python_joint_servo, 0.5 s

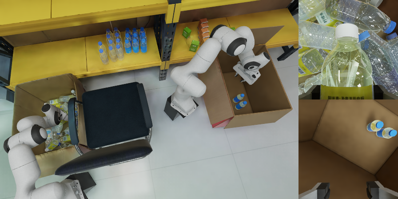R joints -80 35 -30 -117 20 131 11, -188 -1032 438, 6 27 -96, -100 1 -6, 47. L joints -16 73 -3 -88 5 163 89, 588 332 188, 2 -3 -100, -91 -41 -1, 54. Camera -223 -28 1734, 26 -22 -94, -63 -77 0
right.servo_j([-1.400, 0.617, -0.522, -2.049, 0.350, 2.283, 0.200])
right.gripper.move(0.047)
left.servo_j([-0.274, 1.281, -0.048, -1.533, 0.089, 2.837, 1.557])
left.gripper.move(0.054)

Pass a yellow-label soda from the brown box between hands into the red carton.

right.servo_j([-1.311, 0.361, -0.540, -2.277, 0.250, 2.240, 0.142])
right.gripper.move(0.048)
left.servo_j([-0.253, 1.086, -0.102, -1.672, 0.083, 2.747, 1.561])
left.gripper.move(0.014)
